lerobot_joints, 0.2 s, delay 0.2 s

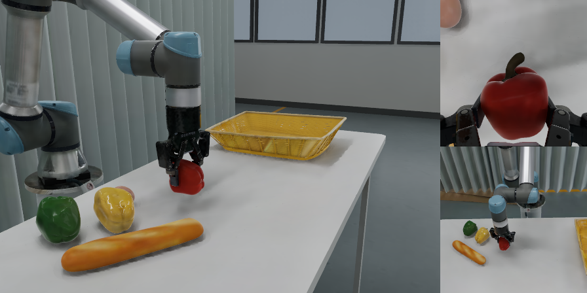R joints 120 -106 -103 -61 90 192, 551 167 67, 0 0 -100, -31 95 1, 66. Camera 1364 -224 393, -83 49 -27, 51 86 0
{"j1.pos": 120.2, "j2.pos": -106.4, "j3.pos": -102.8, "j4.pos": -61.3, "j5.pos": 89.8, "j6.pos": 192.2, "grip.pos": 74}

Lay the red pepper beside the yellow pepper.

{"j1.pos": 114.4, "j2.pos": -107.1, "j3.pos": -103.3, "j4.pos": -60.2, "j5.pos": 90.0, "j6.pos": 208.1, "grip.pos": 28}
